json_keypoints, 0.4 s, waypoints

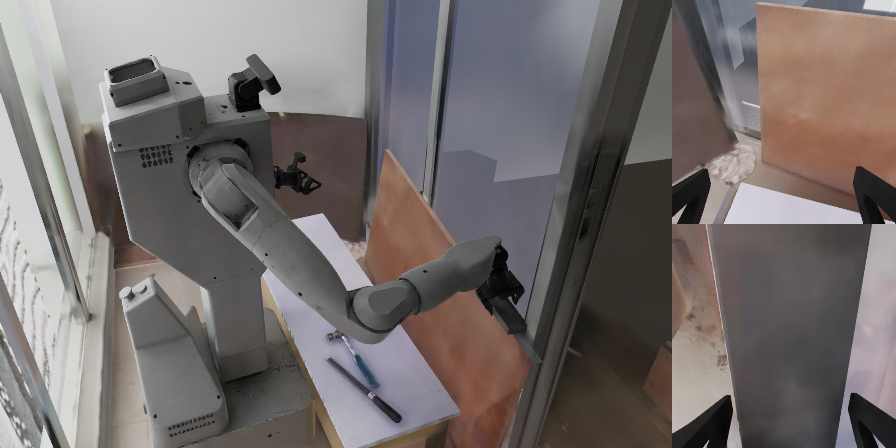R 690 -411 239, 28 -4 -96, 95 -13 29, 72. L 434 463 232, 91 21 -36, 23 -97 0, 89. Camera -225 -1433 1402, 31 77 -56, 93 -37 0
{"right": {"points": [656.0, -405.8, 353.7, 646.1, -404.9, 225.5, 733.8, -416.7, 251.9]}, "left": {"points": [325.3, 437.5, 274.9, 446.7, 410.2, 231.6, 421.7, 516.3, 231.7]}}

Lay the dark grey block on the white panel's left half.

{"right": {"points": [656.3, -406.0, 349.2, 670.8, -408.8, 228.4, 709.4, -413.9, 240.0]}, "left": {"points": [324.7, 438.3, 274.8, 446.3, 410.6, 231.9, 421.4, 516.8, 231.7]}}
